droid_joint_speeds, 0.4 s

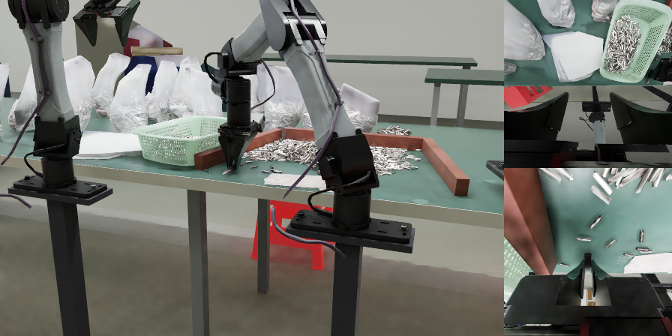R joints 48 128 100 -62 0 48, 249 10 19, 1 0 -100, 1 -100 0, 13. L joints 11 86 110 -87 5 11, 277 357 300, 47 1 -88, -1 -100 -1, 87. Camera -800 -424 340, 90 33 -28, 35 -94 0

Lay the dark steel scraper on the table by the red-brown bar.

[0.01, -0.02, 0.00, 0.00, 0.01, 0.01, 1.00, 0.00, 0.00, 0.00, 0.00, 0.00, 0.00, 0.00]
